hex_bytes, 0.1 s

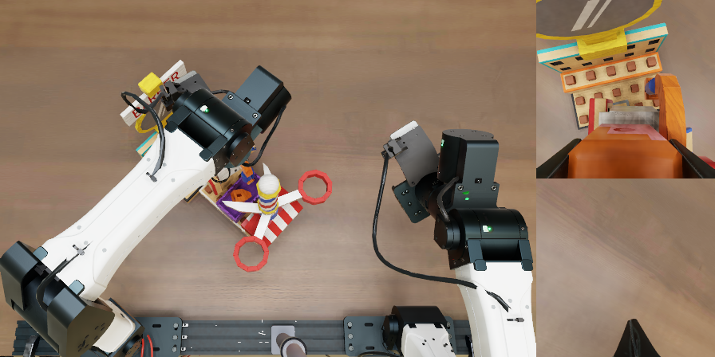R 244 695 226, 0 82 57, 83 -32 45, 0. L -96 682 280, -28 87 41, 82 0 57, 52. Camera 896, 1 96 29, 100 -1 0

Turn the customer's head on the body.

800800800800800800FFF8028017FA7E780080B7A6
